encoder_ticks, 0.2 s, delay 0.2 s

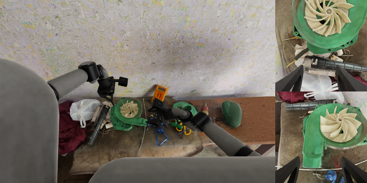R joints 6 35 -26 -108 -5 6 -48, 450 3 144, 21 84 -51, 98 -20 8, 64. L joints -35 43 -42 -92 -21 25 -73, 542 197 199, 0 -17 -98, -100 2 -1, 50. Torso joints 466. Base. Camera 66 59 735, 69 0 -73, -1 -100 -1
2115,2447,1755,822,1991,2112,1503,64,1653,2536,1570,1000,1809,2328,1218,50,466,0,0,2048

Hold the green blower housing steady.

2115,2445,1755,826,1988,2110,1503,64,1657,2533,1572,1000,1806,2327,1218,50,464,0,0,2048
